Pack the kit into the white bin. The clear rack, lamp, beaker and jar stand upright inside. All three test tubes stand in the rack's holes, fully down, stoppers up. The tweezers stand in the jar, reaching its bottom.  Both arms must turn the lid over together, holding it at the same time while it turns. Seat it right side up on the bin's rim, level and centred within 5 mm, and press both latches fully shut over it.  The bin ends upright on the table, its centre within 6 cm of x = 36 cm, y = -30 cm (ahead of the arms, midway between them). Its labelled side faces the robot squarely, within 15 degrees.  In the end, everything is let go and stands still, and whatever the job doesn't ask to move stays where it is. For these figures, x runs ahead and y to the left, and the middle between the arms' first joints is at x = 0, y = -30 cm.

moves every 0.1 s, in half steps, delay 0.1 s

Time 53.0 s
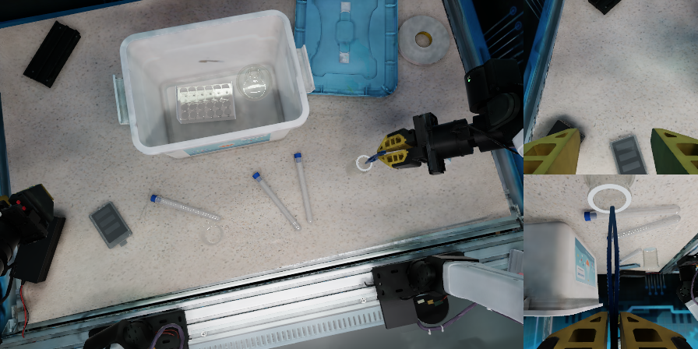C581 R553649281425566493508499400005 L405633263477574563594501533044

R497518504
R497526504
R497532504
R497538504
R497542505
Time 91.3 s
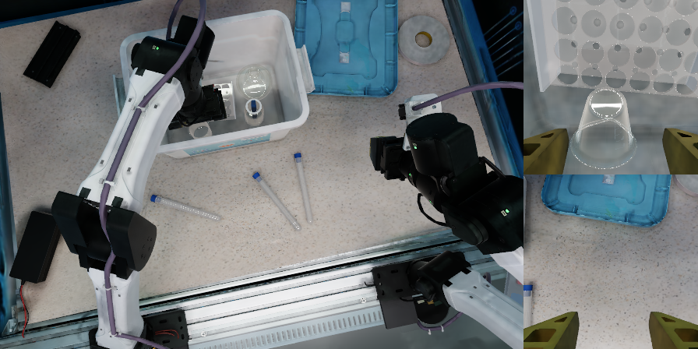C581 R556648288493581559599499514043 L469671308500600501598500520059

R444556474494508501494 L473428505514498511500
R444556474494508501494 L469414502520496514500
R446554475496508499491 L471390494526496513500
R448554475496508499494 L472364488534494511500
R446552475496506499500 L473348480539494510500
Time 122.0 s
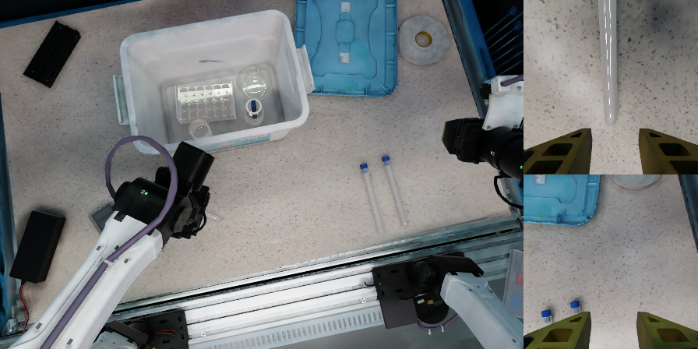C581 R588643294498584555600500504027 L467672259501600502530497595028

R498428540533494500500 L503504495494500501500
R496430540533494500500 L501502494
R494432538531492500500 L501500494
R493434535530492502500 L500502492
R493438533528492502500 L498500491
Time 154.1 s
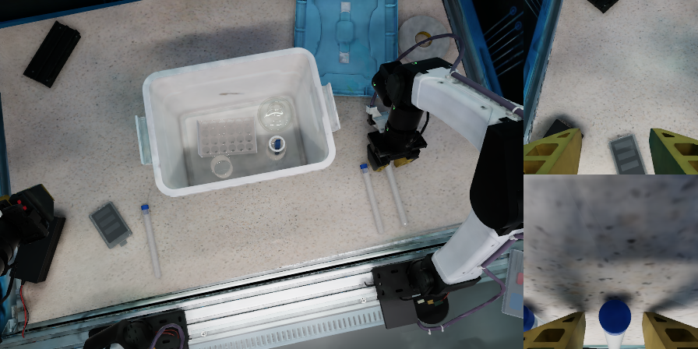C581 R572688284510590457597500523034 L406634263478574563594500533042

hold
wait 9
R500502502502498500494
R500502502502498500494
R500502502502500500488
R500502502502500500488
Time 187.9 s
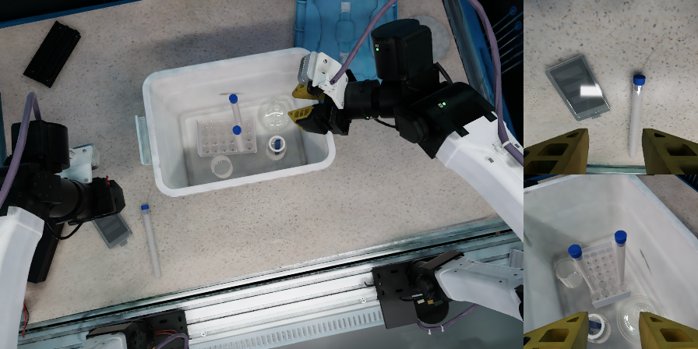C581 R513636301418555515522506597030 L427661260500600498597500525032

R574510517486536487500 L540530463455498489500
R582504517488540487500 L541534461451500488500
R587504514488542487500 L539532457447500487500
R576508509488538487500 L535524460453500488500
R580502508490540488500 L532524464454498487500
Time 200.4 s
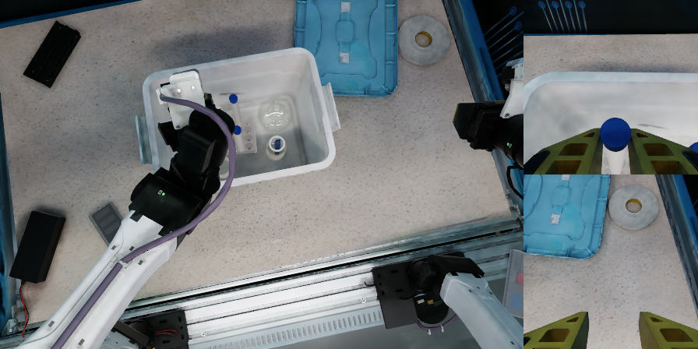C581 R588633300495574567600500507030 L471641307482551584598499521014

L484460509522492502500
L485458511522492500500
L487456512520492500500
L487460512520492502500
L487464512518492502500
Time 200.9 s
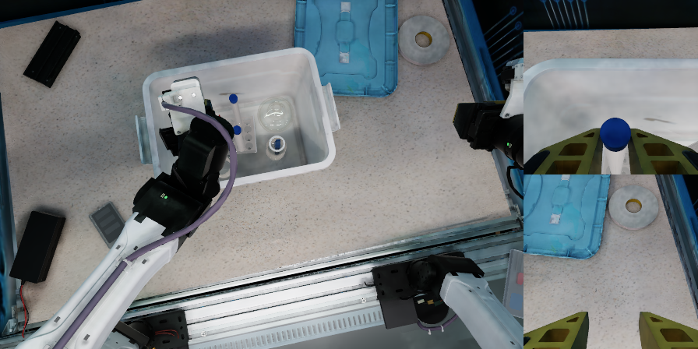C581 R588633300495574567600500507030 L470645306481550584598500521014

L486468509518492502500
L485470511516492501500
L487466512518492502500
L489460514518492502500
L489456514518492502500
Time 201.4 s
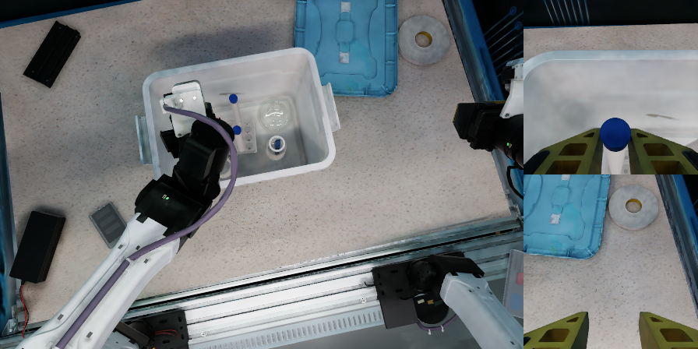C581 R588633300495574567600500507030 L469647305481551584598501522014

L489456514518492502500
L489456514518492502500
L489456514518492502500
L491458513516494499500
L494464511515496499500
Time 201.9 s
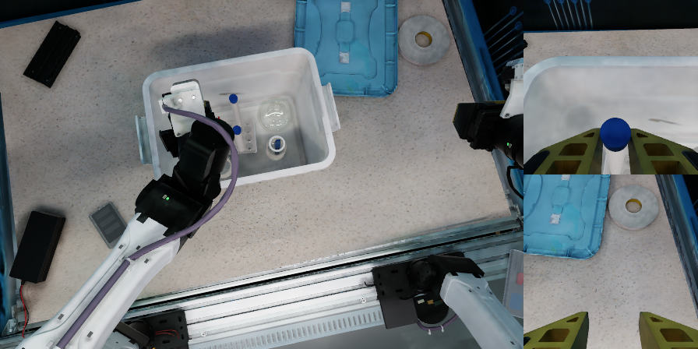C581 R588633300495574567600500507030 L469645306479548585597502523014

L496472507511498498500
L497478504506498499500
L498484502
L498488500
L500488500
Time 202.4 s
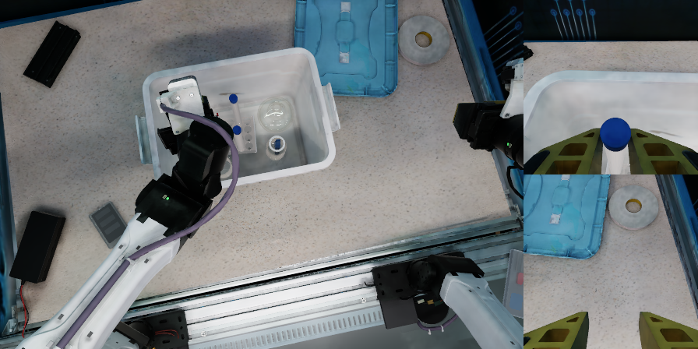C581 R588633300495574567600500507030 L468643307477545587597501525014

L500488500
L500490500
L500490500
L500490500
L500492500
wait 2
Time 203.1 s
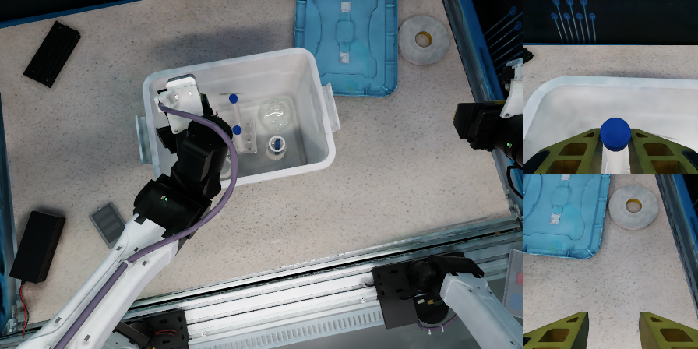C581 R588633300495574567600500507030 L468641307477543587597500525014

L498506500
L500506498
L500506498
L500506498
L498506500
L500506500
L500506498
L502504498
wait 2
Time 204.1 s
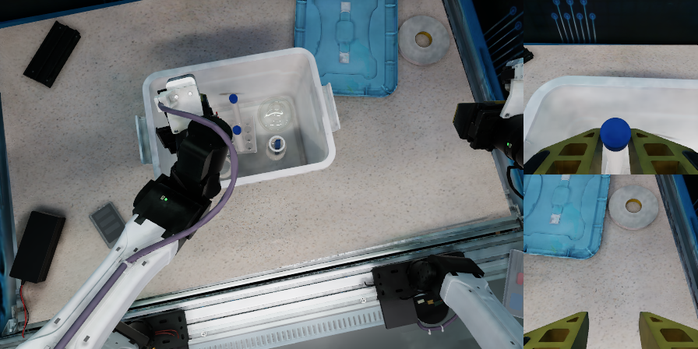C581 R588633300495574567600500507030 L468641307477544587597500525014

hold
L500506500
L502512500
L502518500
L502524500
L500530500
L502536500
L502542500
L502544502
L502546502
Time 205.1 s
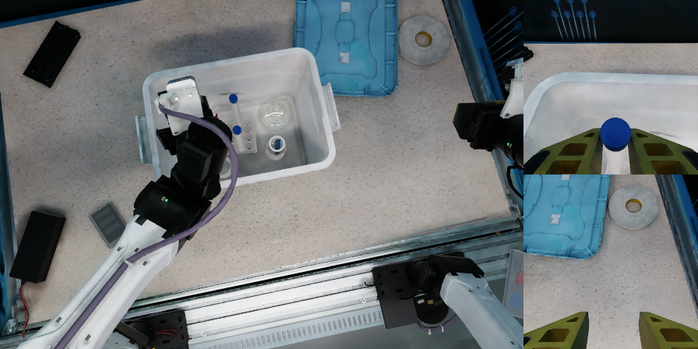C581 R588633300495574567600500507030 L468643307477544587597500525014

L503550505
L503546505
L503548505
L503548505
L501546504
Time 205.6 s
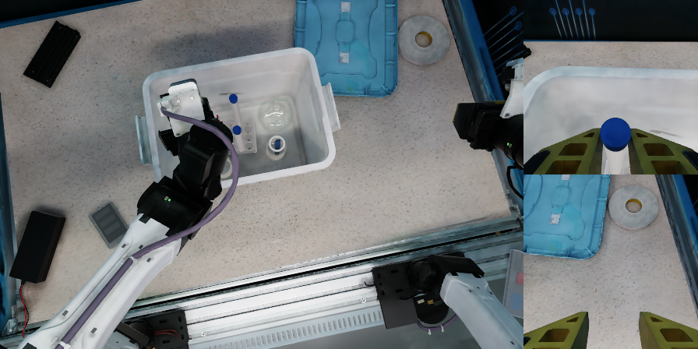C581 R588633300495574567600500507030 L468645307478543587597500525014

L501548504
L503548505
L503544505
L502542502
L502538500
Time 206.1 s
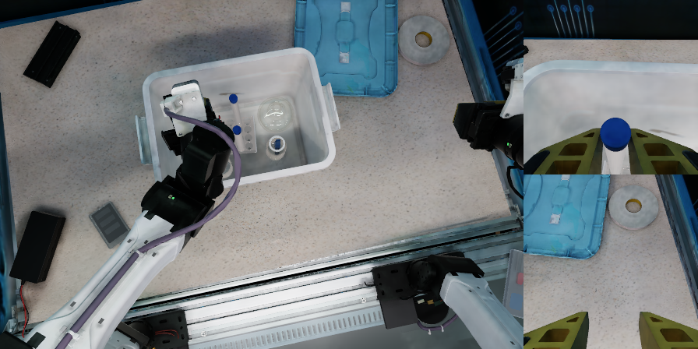C581 R588633300495574567600500507030 L469647308478543587597500525014

L502536500
L502536500
L500536500
L500530500
L502516500
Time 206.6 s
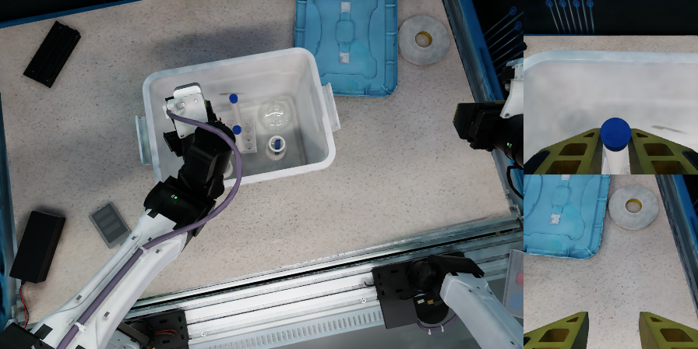C581 R588633300495574567600500507030 L468651308477544587597501525014

hold
hold
hold
hold
hold
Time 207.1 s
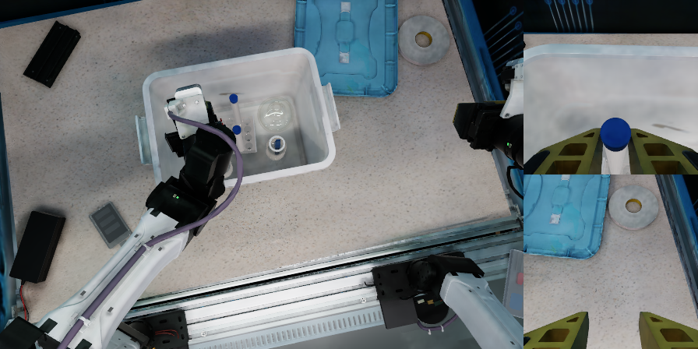C581 R588633300495574567600500507030 L469652308477544587597500525014

L500502500500500500517
L500502500500500500517
L500502500500500500511
hold
hold
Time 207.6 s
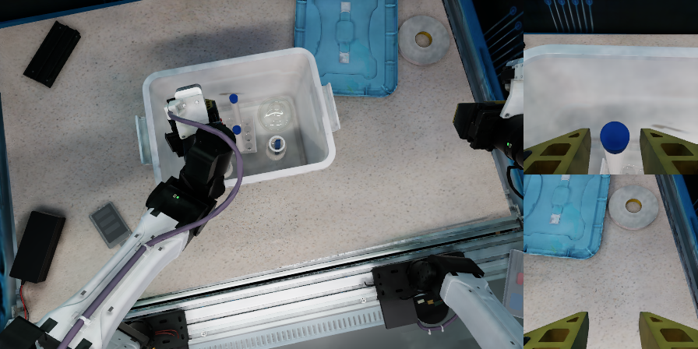C581 R588633300495574567600500507030 L469652308478543587597500525030

hold
R489516512500484500500 L499492494
R479530522500468498500 L502480490
R467544532502454498500 L501470484
R458550536506444501500 L502460480
R448548534509440504500 L499458467493500505500
R444538536513438507500 L494456458489500506500
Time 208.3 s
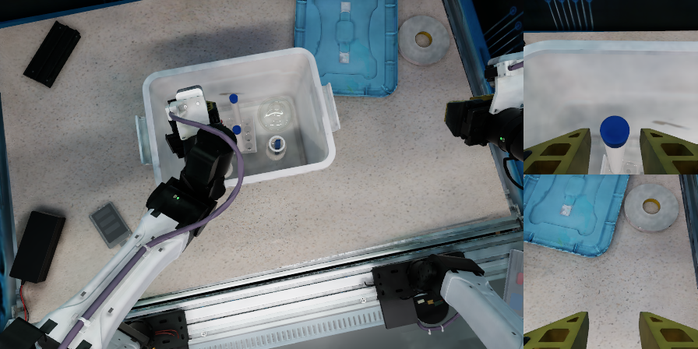C581 R585640304483576563596500526030 L469652306478545586597502524030

R446540536513438507500 L492448449482504500500
R450546533511438504500 L493442443476508495500
R456552526510442502500 L475432444482508488500
R459550520510444502500 L452432443485504485500
R464540515510452502500 L443444450488502487500
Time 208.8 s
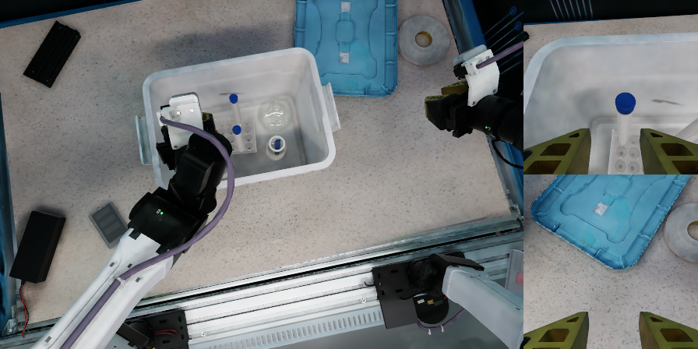C581 R580648310464574557585501553030 L467645299482553583598503520030

R467538514510454502495 L431466449486500491500
R467536514510456502495 L430486443483500494500
R466534516510456502500 L427498436480502496500
R467532520510456502500 L425504430478504498500
R467526524512456502500 L427504426476506497500
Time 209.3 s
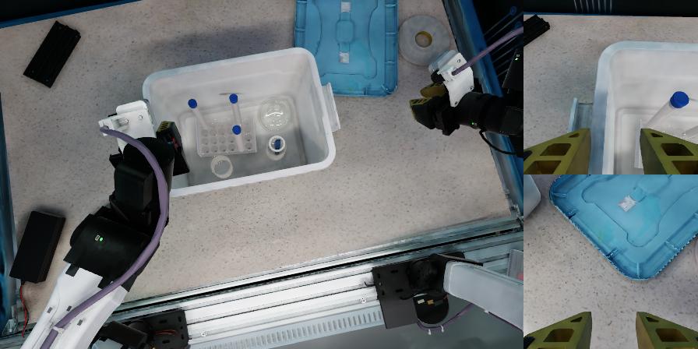C581 R576657313452574547571501571026 L453639292483558579597497524030

R467520524514456503500 L435504428476508497500
R463524519511454504500 L437500430478508496500
R462530515509452504500 L437498430479510494500
R462530509505456505500 L444498434481510494500
R461534500501456506500 L444496434483510494500
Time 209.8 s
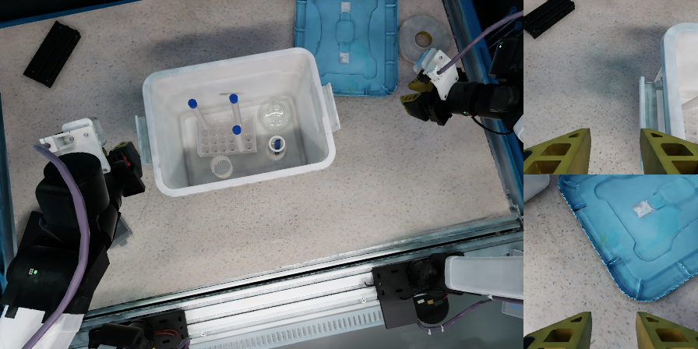C581 R574664319445574539554496584026 L437638282483566573596495526030

R456534495498454508500 L446496432483510494500
R455534491498456508500 L448496434485510495500
R452534486496456507500 L446494436486508497500
R450532484496456509500 L449490439486508497500
R452528486496456509500 L450488443488508500500
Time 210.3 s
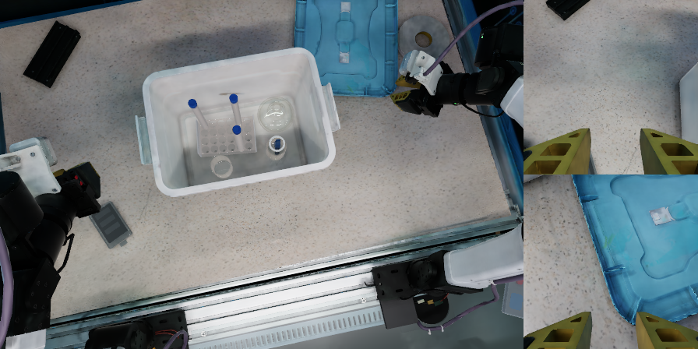C581 R571671323439574528534493594026 L421638273483572567595495530030

R457522481494466511500 L470482455492510498500
R460516478496470511500 L480470467498510502500
R462510478496474511500 L485462474501508504500
R463508482496476511500 L480460478503504505500
R463508482496480511500 L482462478503502505500
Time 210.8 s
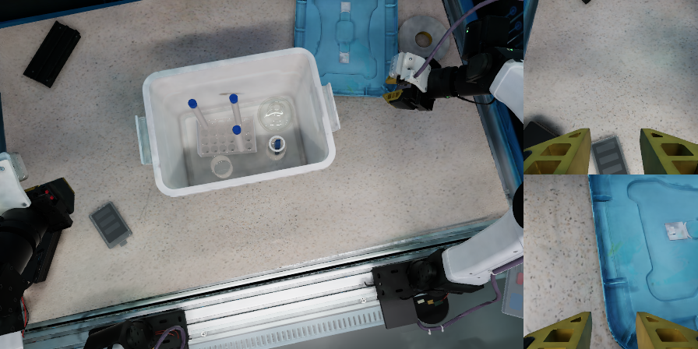C581 R568674325436574521518489598026 L411639267482576562595497532030

R466508479494482511500 L488464481503502505500
R466508477492484511500 L491466482
R468508479492484511500 L493466484503502505500
R468508479492484511500 L493466484
R468508479492486511500 L495466487504502503500
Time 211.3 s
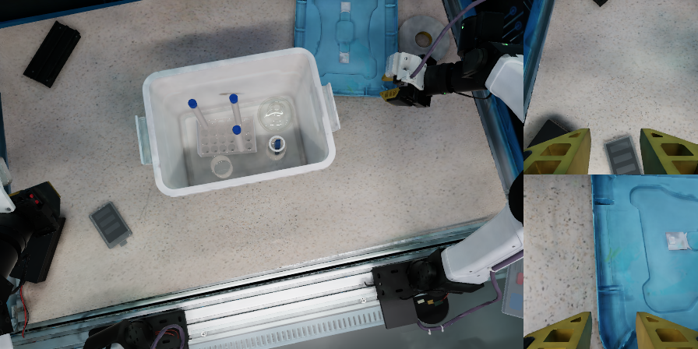C581 R566675326435574519512485598026 L407638265478576562594500534030

R468508477489486512500 L493466486
R470508476489488512500 L498468487
R473506474487490512500 L504472489
R473506472487492512500 L510476490
R473506472487492512500 L512476492
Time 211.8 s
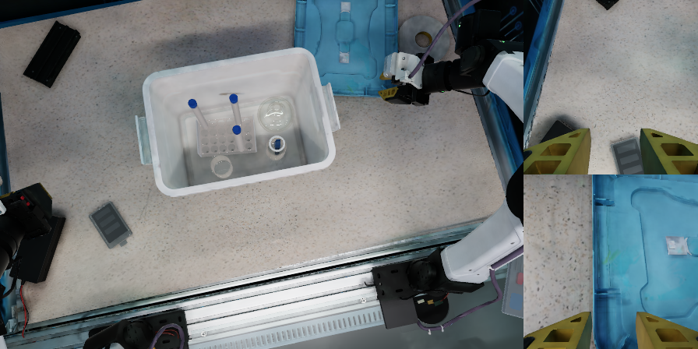C581 R566675327434573518509484598026 L404637265477575562594501535030

R473504474487492512500 L510476492
R476504477488494510500 L510476492
R485502483493496507500 L508478491
R494500491 L507484493
L505490495
